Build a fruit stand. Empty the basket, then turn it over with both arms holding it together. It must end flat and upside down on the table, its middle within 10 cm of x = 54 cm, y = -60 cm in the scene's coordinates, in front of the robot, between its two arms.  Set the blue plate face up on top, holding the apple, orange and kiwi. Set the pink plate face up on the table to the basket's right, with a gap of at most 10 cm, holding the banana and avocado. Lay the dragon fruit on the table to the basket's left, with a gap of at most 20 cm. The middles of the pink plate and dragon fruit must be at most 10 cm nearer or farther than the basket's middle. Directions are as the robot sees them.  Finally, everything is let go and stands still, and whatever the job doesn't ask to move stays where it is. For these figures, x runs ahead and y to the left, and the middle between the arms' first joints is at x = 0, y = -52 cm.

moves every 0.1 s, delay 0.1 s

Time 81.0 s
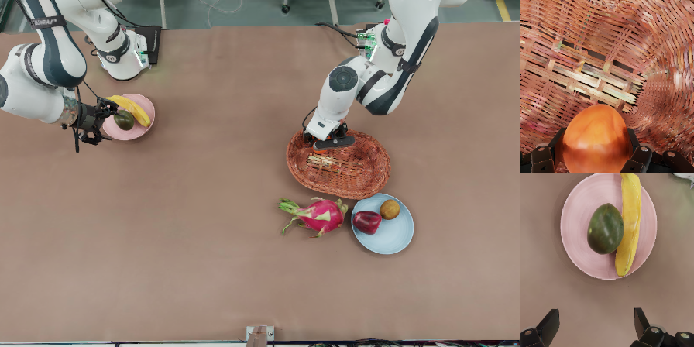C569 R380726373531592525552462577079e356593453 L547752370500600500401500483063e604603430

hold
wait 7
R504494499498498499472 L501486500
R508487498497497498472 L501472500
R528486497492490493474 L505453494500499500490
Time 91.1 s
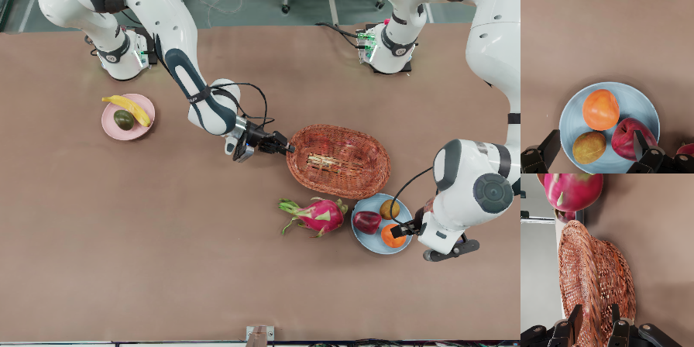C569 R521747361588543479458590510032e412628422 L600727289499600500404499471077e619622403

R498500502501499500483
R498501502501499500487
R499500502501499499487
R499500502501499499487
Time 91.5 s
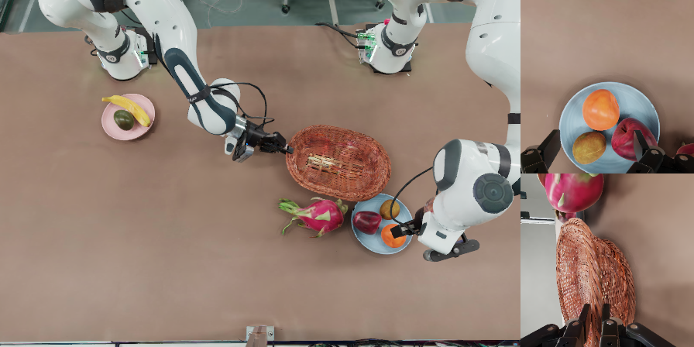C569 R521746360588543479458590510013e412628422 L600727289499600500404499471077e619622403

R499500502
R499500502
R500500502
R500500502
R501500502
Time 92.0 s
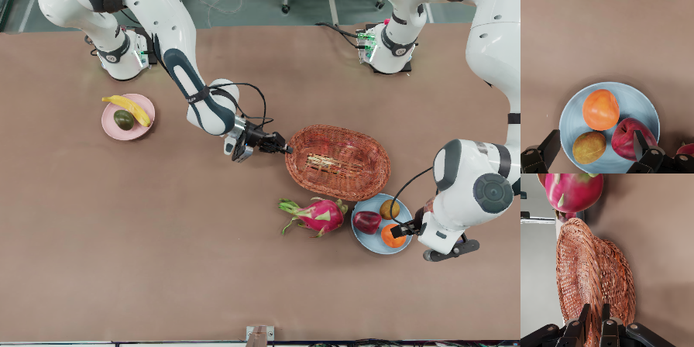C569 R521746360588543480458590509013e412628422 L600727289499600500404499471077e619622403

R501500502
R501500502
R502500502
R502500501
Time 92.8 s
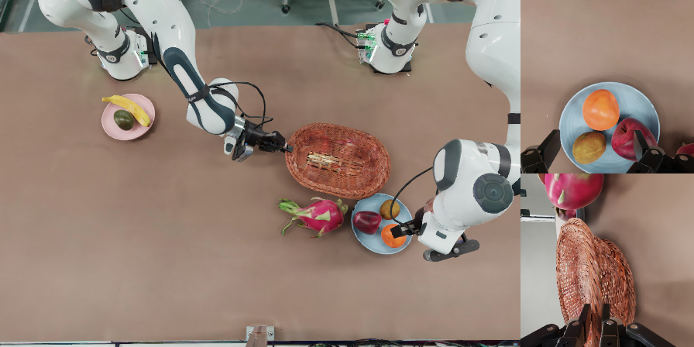C569 R521745362589542481459591511013e411626422 L600727289499600500404499471077e619622403

R495434494
R489431491498500501490
R477437486498499501490
R466445480499497500490
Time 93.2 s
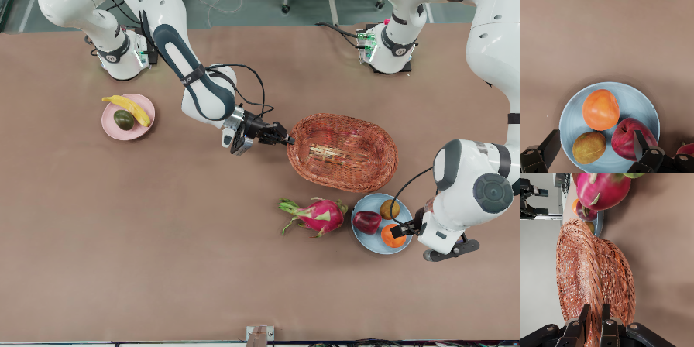C569 R520728361589543483458590510013e405618426 L600727289499600500404499471077e619622403

R452456472499496500490
R443463467499494499490
R438471465499493498490
R435476463499492498490
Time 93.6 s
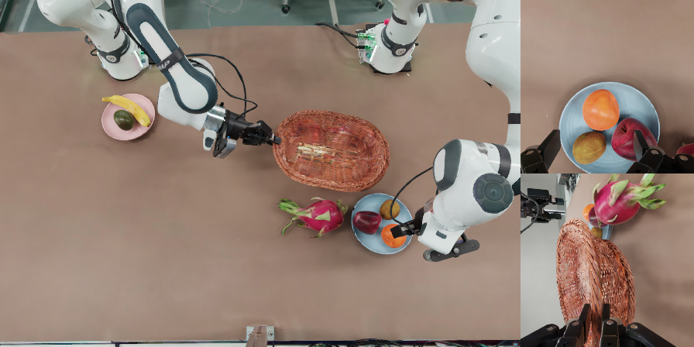C569 R509717355589544487456590507013e396611428 L600727289499600500404499471077e619622403

R435481462499492498490 L495492503500500503489
R436484461499492498490 L490484505499500505489
R438485460499492498490 L470477517496500516490
R439486459499492498490 L452473529492500526500
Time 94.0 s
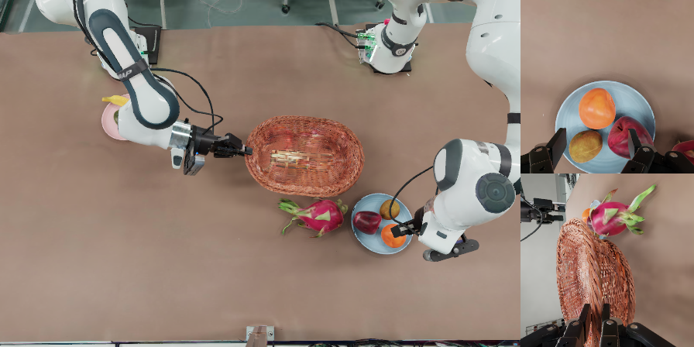C569 R488714345590544497456590503013e386607425 L599726289497600500404497471066e619622403

R440486458498492498490 L437470544490501534500
R441486455498492497490 L431470557489500537500
R443486451497492497490 L430471564490500535500
R444489447497492498490 L429473566490500532500
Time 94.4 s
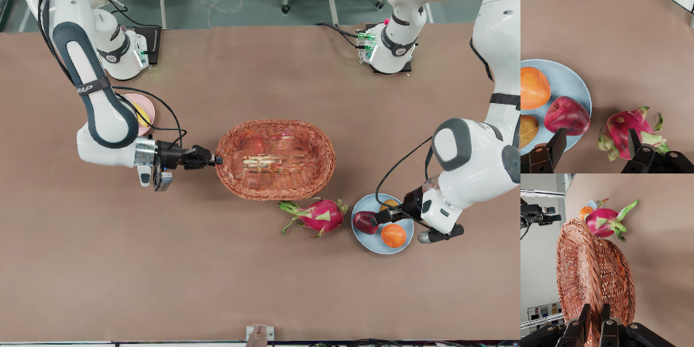C569 R464712336590544508456590500013e379607420 L575717296457589489414455474066e623613412

R444493443497492499490 L428475565491500528500
R444497442497491499490 L427475562491500526500
R444499441497490499490 L427475558492500523500
R444500441497490499490 L427474556493500521500
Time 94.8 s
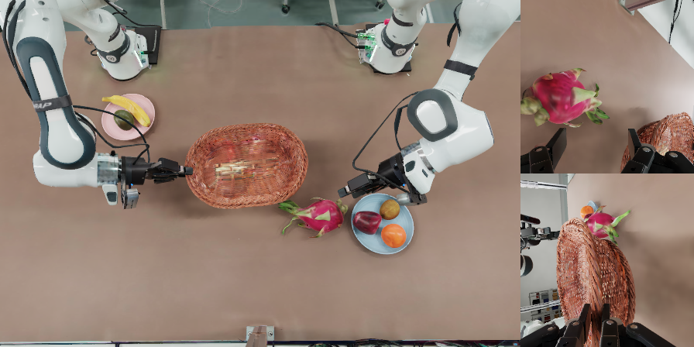C569 R447709328589543515457590496013e374610415 L554711311431569481434428480066e624606422

R448501443497491499490e484543452 L427473553494500518500
R453501447497491500490e483544454 L426472551494500516500
R466501454497493499490 L433478540495500512500
R477500461497494499490 L440485530496501508500
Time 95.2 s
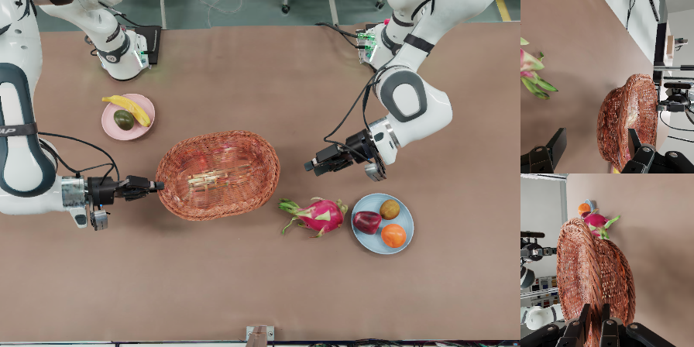C569 R426708316587543524458590492013e368618403 L526703328416548475455412485066e620602427

R492500470497496499490 L454494515498501504500
R501500476497497499490 L464500504
R506499481497498499490 L476500496
R507498483497498499490 L483499492
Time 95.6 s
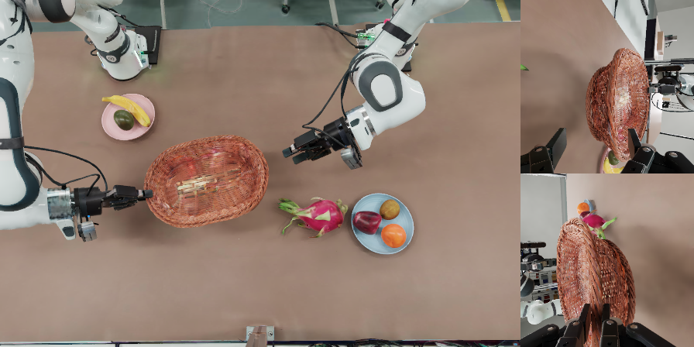C569 R421709311587542526458591491013e366623398 L514702335414545475457410488066e617602428

R505498484497499499490 L489497491499500503500
R504499483497499499490 L491496492
R504499484497499499490 L492495494
R503497486497499499490 L492495494
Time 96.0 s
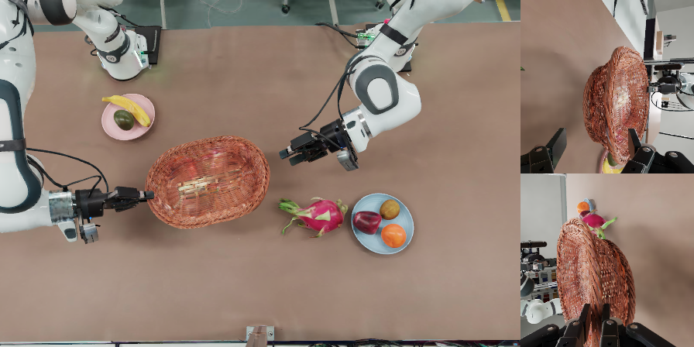C569 R421709310586542527458590491013e366625397 L512703334414544475458410488066e617603425

R503495489 L493495495
R502494492 L494497497
R501494496 L497499499
R500495498
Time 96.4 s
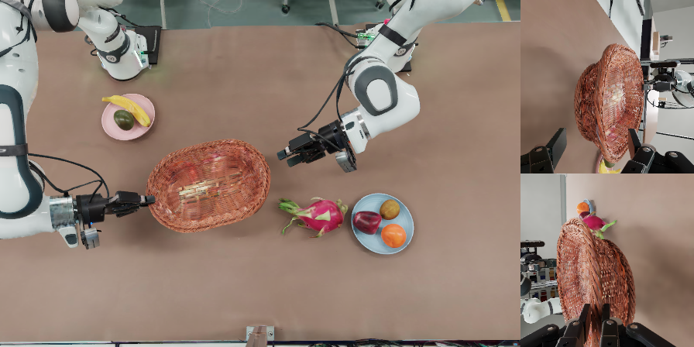C569 R422709307586543528459590488013e366627396 L510701332413542475460409488066e618604424

R500497500
R500498501
R501499502
R501500502
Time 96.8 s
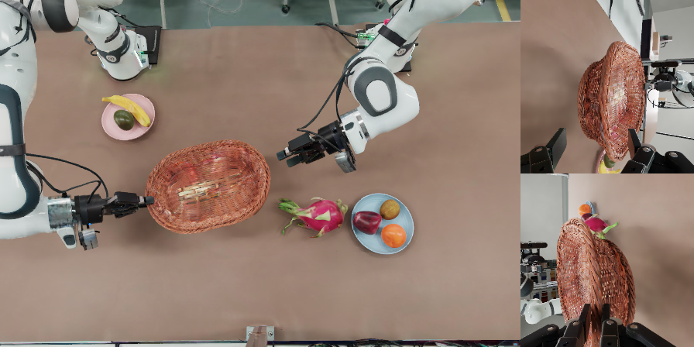C569 R422708306586542527459591488013e366627396 L510702332413542475460409488066e617604424

R501500502
R501500502
R501500503
R501500503
R501500502
R501499502
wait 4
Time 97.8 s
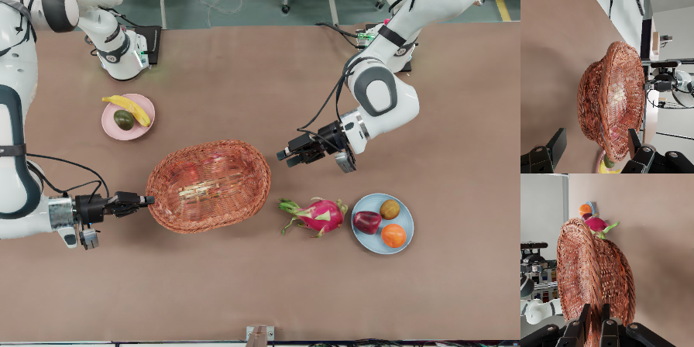C569 R422709307587542527460591488013e366627396 L510702332413542475460409488066e617604424

hold
hold
hold
hold
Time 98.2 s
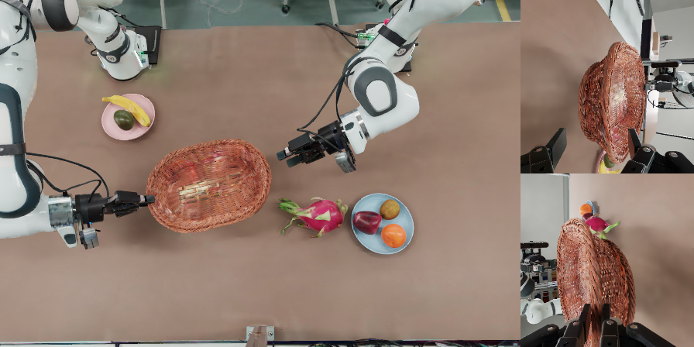C569 R423708307587542527460591488013e366627396 L510702332413542475460409488066e617604424

R499502499
R499502499
R499502499
R499502499 L492498498500500500490
R499502498 L483497496500500500490
R499502499 L476500494500500500491
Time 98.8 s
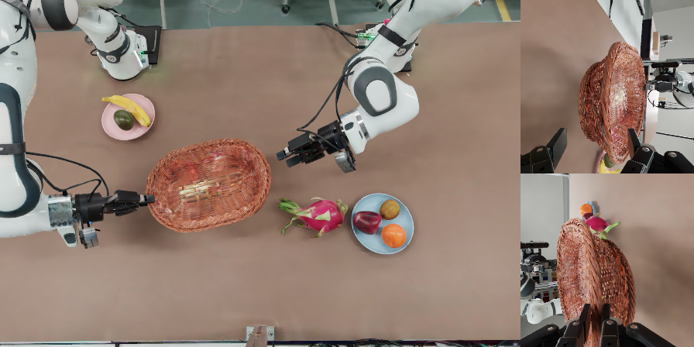C569 R422708307587542527460591489013e366627396 L510702332413542475460409488065e617604424

L473503491
L475508489
L478511487
L482512486502499502500
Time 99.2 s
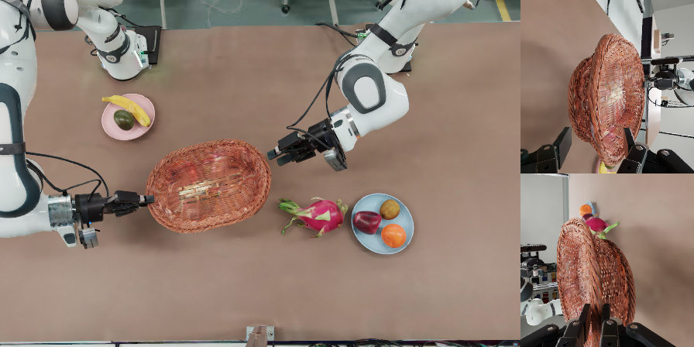C569 R422708307587542527459591489013e366627396 L503701333413543475458410490056e615605422

L485511486
L489508488
L493505490
L495504491
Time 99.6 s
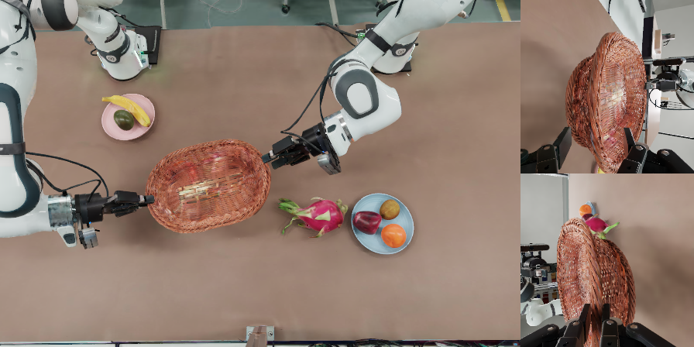C569 R422708307587542527459591489013e366627396 L500703331413543475458410489056e614608419

L496503492
L496503493
L496503493
L496503494
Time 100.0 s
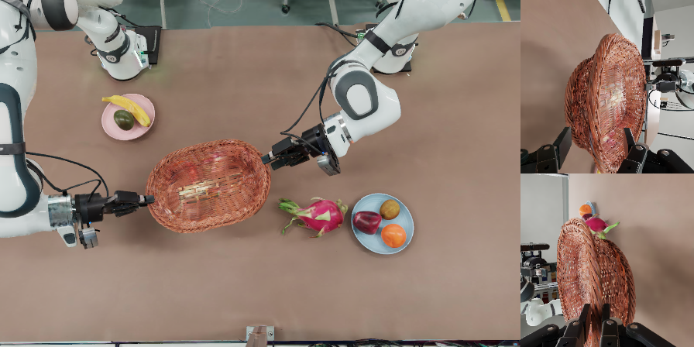C569 R422708307587542527459591488013e366627396 L500703331413543475459410488056e614609418

L497503495
L498502497
hold
hold
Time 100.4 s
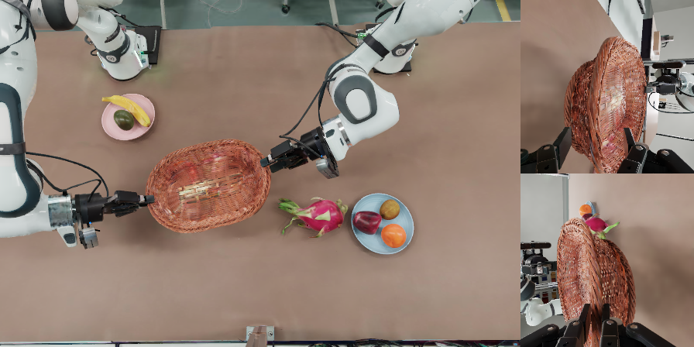C569 R422708307587542527459591488013e366627396 L499704329413542475460409488056e614610416

L501498502
L501498502
L501498502
L501498502
L501498502
L501498502
L501498502
L501498502500500499460
L501498502500500499460
